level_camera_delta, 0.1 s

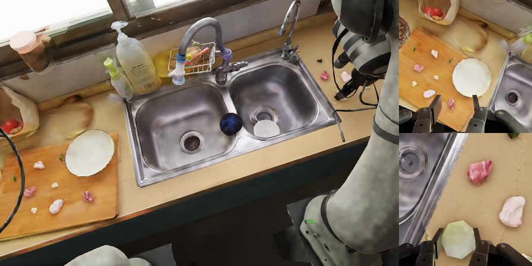R 425 791 525, -13 98 15, 76 0 65, 44. L -517 428 223, -11 94 34, 75 -14 65, 48. Camera 807, -11 89 44, 99 12 0

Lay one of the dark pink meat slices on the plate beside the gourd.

R484473497500499500460 L445557495493462485499
